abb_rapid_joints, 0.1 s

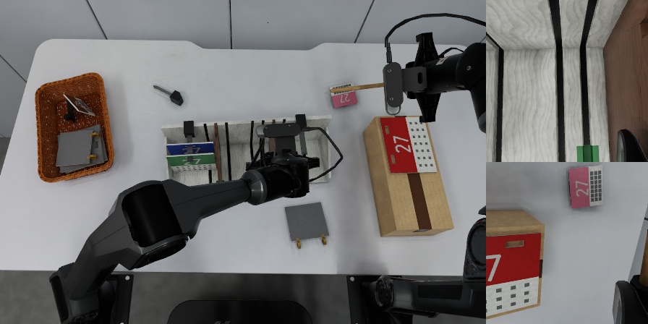R joints -8 89 -80 6 54 -108, 405 -331 286, 49 5 -87, 86 12 50, 16. L joints -65 127 -94 40 55 -90, 303 -85 116, 50 4 -86, 8 -100 0, 23. Camera -5 3 877, 37 -1 -93, 0 -100 1
T_ROB_R: MoveAbsJ [-7.8,89.0,-79.7,6.2,53.9,-108.5], vmax, fine, tool0;
T_ROB_R: g_MoveTo 15.9;
T_ROB_L: MoveAbsJ [-65.4,126.7,-93.6,39.9,54.7,-89.7], vmax, fine, tool0;
T_ROB_L: g_MoveTo 23.0;

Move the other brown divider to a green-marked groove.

T_ROB_R: g_MoveTo 0.0;
T_ROB_L: MoveAbsJ [-64.7,127.6,-93.7,40.4,53.7,-90.0], vmax, fine, tool0;
T_ROB_L: g_MoveTo 24.1;
